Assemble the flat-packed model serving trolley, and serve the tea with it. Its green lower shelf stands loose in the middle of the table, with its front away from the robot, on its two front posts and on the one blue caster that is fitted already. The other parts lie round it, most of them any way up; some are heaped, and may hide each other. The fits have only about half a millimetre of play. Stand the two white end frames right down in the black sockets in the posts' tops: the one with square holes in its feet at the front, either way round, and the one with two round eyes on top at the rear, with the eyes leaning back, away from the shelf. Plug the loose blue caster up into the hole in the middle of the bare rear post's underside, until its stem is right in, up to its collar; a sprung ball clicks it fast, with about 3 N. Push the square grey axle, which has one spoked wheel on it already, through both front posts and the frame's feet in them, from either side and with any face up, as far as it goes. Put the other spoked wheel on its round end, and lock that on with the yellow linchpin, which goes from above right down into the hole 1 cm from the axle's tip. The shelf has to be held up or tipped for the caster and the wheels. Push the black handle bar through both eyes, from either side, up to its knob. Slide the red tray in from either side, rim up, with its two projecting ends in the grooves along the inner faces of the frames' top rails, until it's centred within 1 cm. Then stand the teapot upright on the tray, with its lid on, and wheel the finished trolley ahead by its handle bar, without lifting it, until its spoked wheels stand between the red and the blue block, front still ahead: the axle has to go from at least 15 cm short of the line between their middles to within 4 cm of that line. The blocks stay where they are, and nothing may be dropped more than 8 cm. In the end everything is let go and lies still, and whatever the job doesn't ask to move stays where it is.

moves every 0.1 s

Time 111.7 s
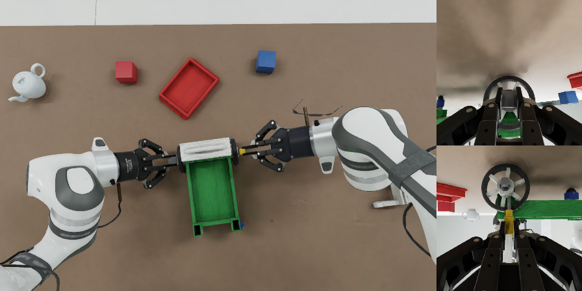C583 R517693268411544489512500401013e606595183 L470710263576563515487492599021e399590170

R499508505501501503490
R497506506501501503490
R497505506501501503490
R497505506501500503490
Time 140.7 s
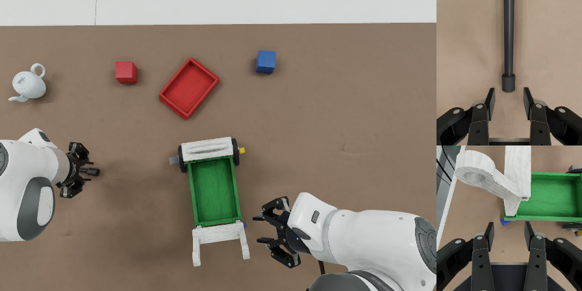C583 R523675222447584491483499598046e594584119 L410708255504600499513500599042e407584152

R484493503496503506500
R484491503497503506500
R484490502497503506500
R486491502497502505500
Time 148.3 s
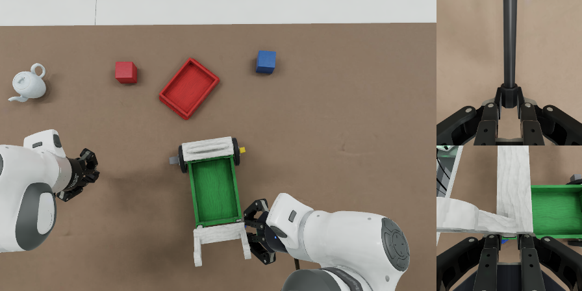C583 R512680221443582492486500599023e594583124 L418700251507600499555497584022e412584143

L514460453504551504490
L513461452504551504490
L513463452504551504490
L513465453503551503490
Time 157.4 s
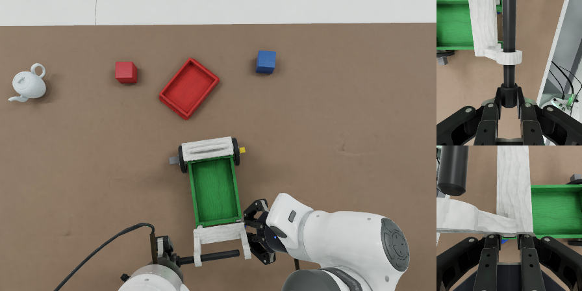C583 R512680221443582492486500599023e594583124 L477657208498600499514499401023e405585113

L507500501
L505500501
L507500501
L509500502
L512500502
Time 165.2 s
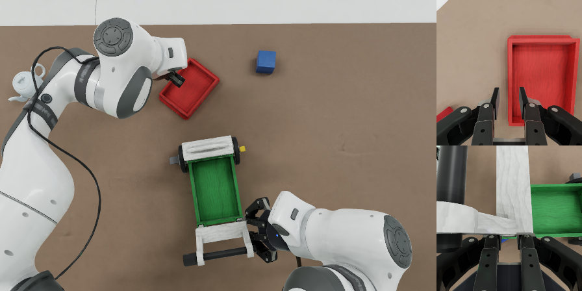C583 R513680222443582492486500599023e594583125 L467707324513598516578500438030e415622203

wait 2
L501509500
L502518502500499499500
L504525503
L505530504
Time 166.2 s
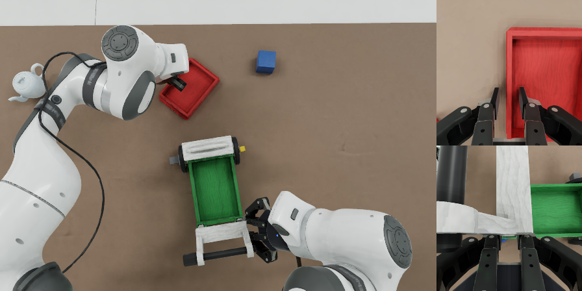C583 R513680222443582492486500599023e594583125 L467715324513598514579499438030e415626205

L505503506
L504502506
L504502506
L504502506
L504503505502500499470
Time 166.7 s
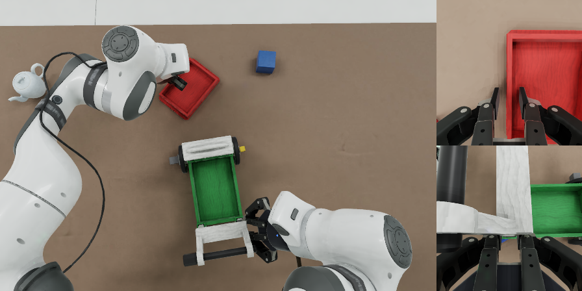C583 R513680222443582492486500599023e594583125 L468715325513598515579499438030e415626205

L503503504501500499470
L502503502500500500471
L500501502500500500486
L500501501500500500493
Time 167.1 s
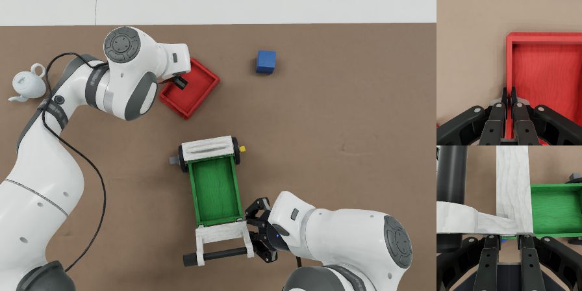C583 R513680222443582492486500599023e594583125 L468716325513598516579500438007e416626206

L500501500500500500493
L500501500500500500493
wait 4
L500491500
L500482500
L500467500
L500453498
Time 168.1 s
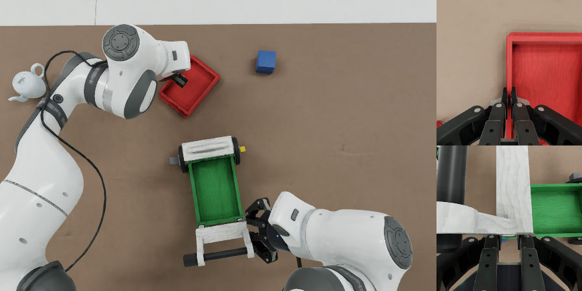C583 R513680222443582492486500599023e594583124 L469713327513598518579500438007e416626206

L499458496
L499468493
L499480491
L499489491
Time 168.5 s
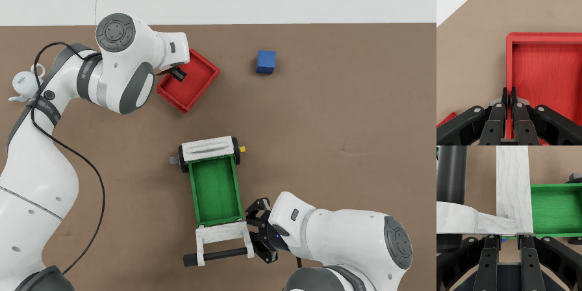C583 R513680222443582492486500599023e594583124 L468705328513597518579501438007e416625205

L500492491
L500492491
L500492492
L500492493
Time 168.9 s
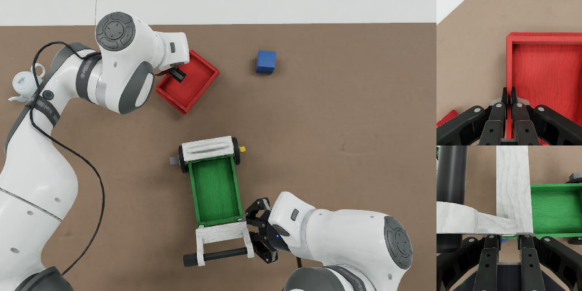C583 R513680222443582492486500599023e594583124 L468704327512598517579501438007e416624204

L501494494
L501498495
L502501495
L501503496
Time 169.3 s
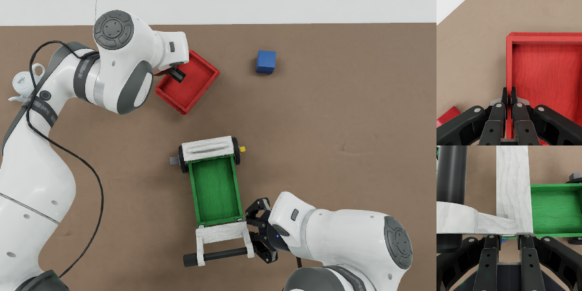C583 R513680222443582492486500599023e594583124 L468703326512598517579500438007e416623204

L500503498
hold
hold
L499499503
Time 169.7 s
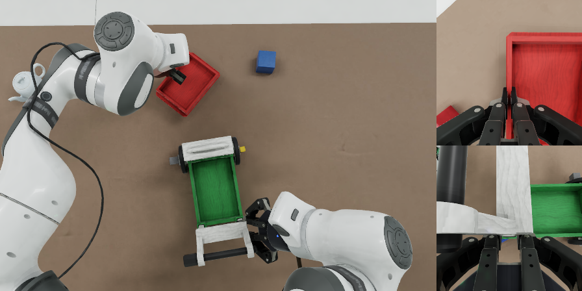C583 R513680222443582492486500599023e594583124 L468704325513598516579500438007e416623204

L500499503
L500499502
hold
hold
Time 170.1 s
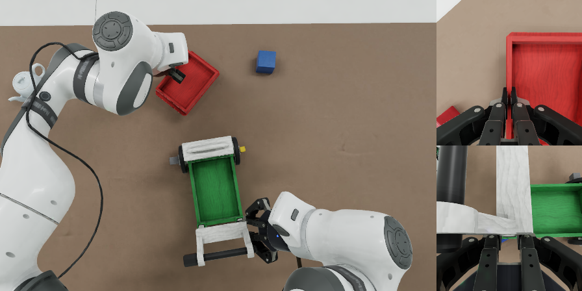C583 R513680222443582492486500599023e594583124 L468703326513598517579500439007e416623204

hold
hold
L477494497
L452488495
L443466489499496500493
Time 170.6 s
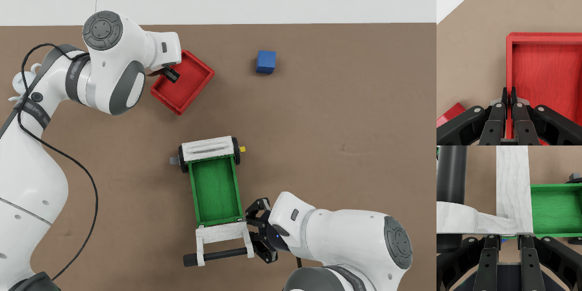C583 R513680222443582492486500599023e594583124 L462702326514598517579500438007e413620202

L444445484499492500493
L465425477499489501493
L485414470499488501493
L497415459499485501493
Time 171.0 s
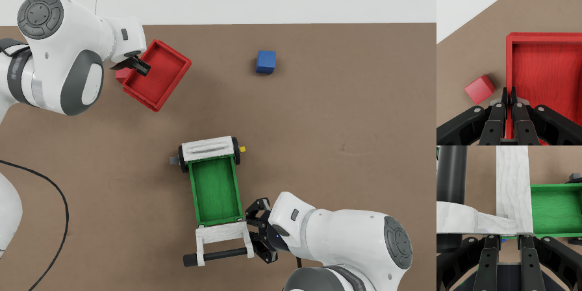C583 R513680222443582492486500599023e594583124 L450680322513597519584499446007e408608194

L501420452499483501493
L499433439498483502493
L496443429498482502493
L494456419498482502493
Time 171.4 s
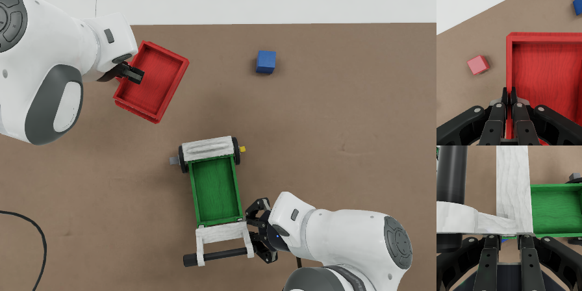C583 R513680222443582492486500599023e594583124 L452658306510597520591499459007e408595178

L492465412498482501493
L490475406499483501493
L489480402499483501493
L489488401500482502493
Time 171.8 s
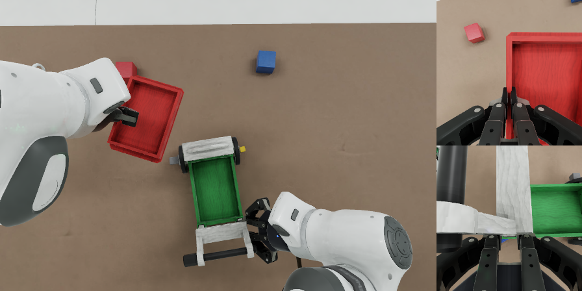C583 R513680222443582492486500599023e594583124 L451650281507598520596499473007e407585153

L490492401501482501493
L492499402501482501493
L493502403501482500493
L494521414502477500493
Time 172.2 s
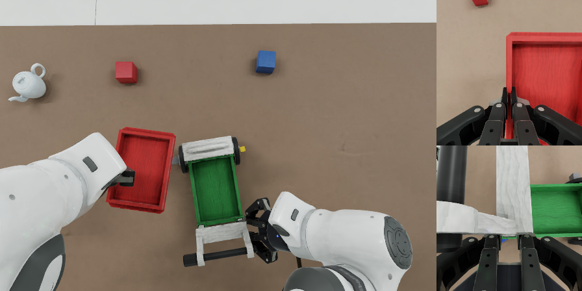C583 R513680222443582492486500599023e594583124 L449650253503598520599500489007e407583127

L494537423502473500493
L508541447503475500493
L522538469503479500493
L522520488503487500493
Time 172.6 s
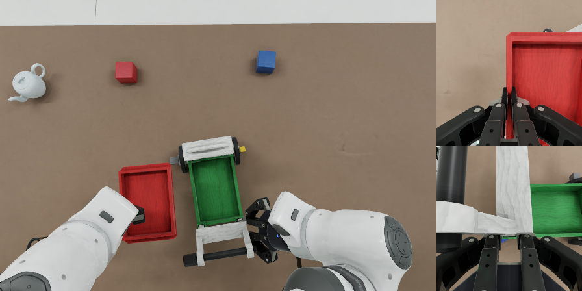C583 R513680222443582492486500599023e594583124 L451664235497598520599501512007e407586111

L517505499502492499493
L509494506502496498493
L506490508502497498493
L506490508501498498493
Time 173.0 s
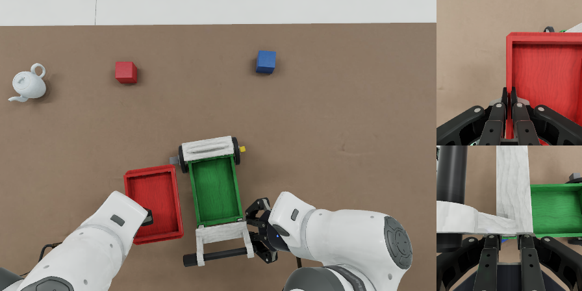C583 R513680222443582492486500599023e594583124 L452666234496598521599501515007e408586110

L507490506
L507490505
L506492505
L505495503
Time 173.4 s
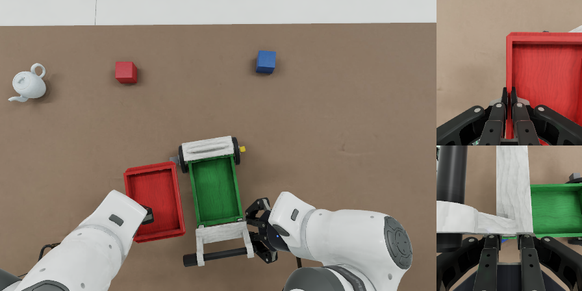C583 R513680222443582492486500599023e594583124 L453664235497597523599499517007e408586111

L503499501
L502501500
L501502499
L500502499
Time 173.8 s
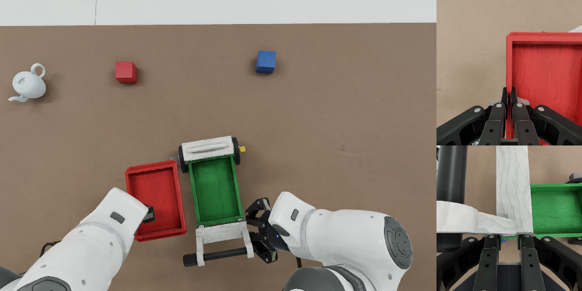C583 R513680222443582492486500599023e594583124 L454664236497598522599499517007e408586111

hold
hold
hold
hold
hold
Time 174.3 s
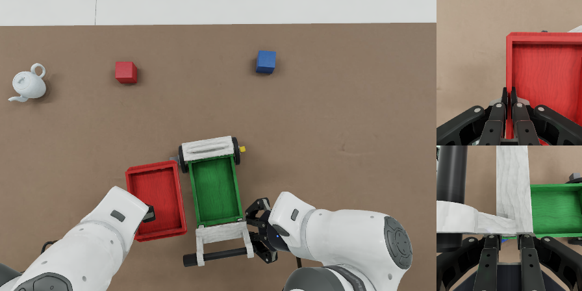C583 R513680222443582492486500599023e594583124 L454664236497598521599499517007e408585112

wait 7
L502500500
L505500500
L506500500
L508500501500500500493
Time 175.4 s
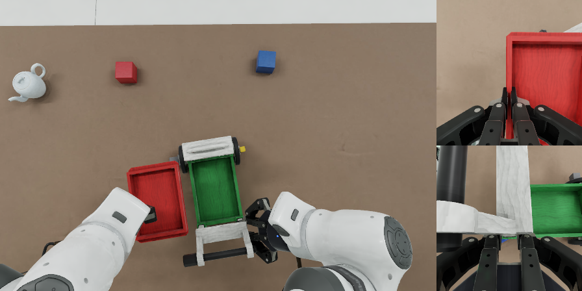C583 R513680222443582492486500599023e594583124 L455664235497598521599499517007e408585112

L509501502
L509501503499499499493
L508501503
L507502503
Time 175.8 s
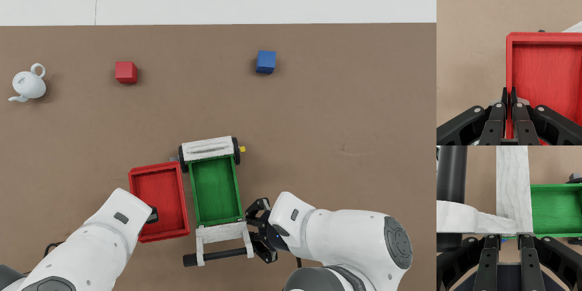C583 R513680222443582492486500599023e594583124 L456663235498598521599499517007e408585112

L507502503
L506502503
L506502502
L505502502
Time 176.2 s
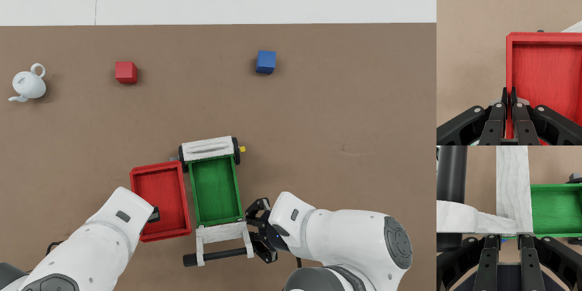C583 R513680222443582492486500599023e594583124 L457664235498598521598498517007e408585113

L503502502
L501501501
L502500501
L503499501
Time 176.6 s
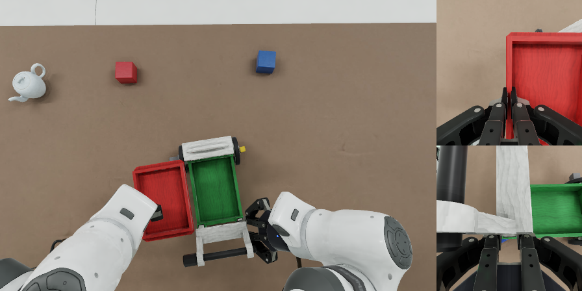C583 R513680222443582492486500599023e594583124 L458664236498598520599498517007e408585115

L505499501
L506499502
L504500502
L503499502
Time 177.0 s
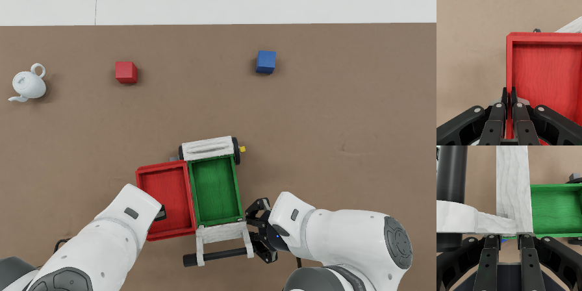C583 R513680222443582492486500599023e594583124 L460664236498598520599498517007e409585115

L504499502
L506499502
L506499502
L507499503
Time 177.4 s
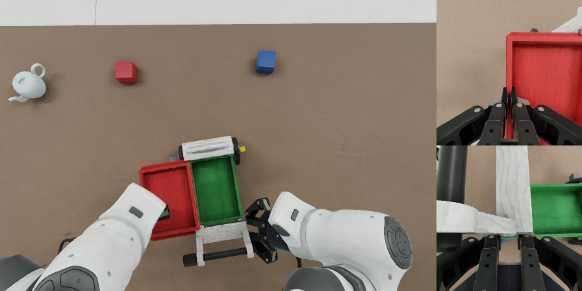C583 R513680222443582492486500599023e594583124 L462664236498598520598498517007e409584117

L507499503
L506499503
L507499503
L507499503
